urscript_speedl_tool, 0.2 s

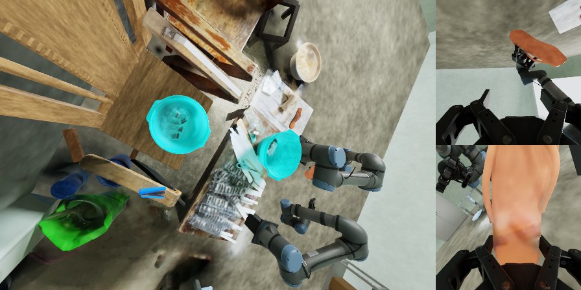R 1413 976 -514, -88 31 -35, -8 64 77, 80. L 1229 784 -664, 89 30 34, -31 -15 94, 88. Camera 1202, 40 91 -14, 92 -40 0

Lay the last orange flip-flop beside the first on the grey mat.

speedl(in_tool([0.073, 0.125, -0.131, -0.28, -0.42, 0.96]), a=5) # right
rq_move(140) # right
speedl(in_tool([0.007, -0.001, -0.003, 0.00, 0.02, 0.00]), a=5) # left
rq_move(0) # left
